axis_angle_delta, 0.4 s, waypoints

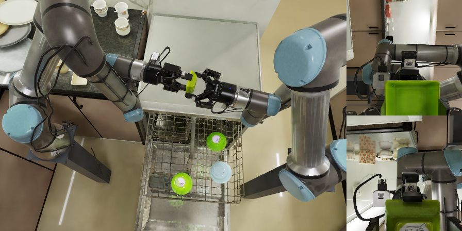R 213 -4 225, 18 98 0, -98 18 -2, 87. L 213 -9 228, -18 -98 0, 0 0 100, 71. Camera -240 19 940, 41 2 -91, 10 -99 2

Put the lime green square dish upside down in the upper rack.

right position: 0.0 0.2 0.1; rotation: 0.15 0.98 0.09 0.2; gripper: 3.1
left position: -0.1 0.0 -0.1; rotation: -0.40 0.49 0.77 0.3; gripper: 3.0
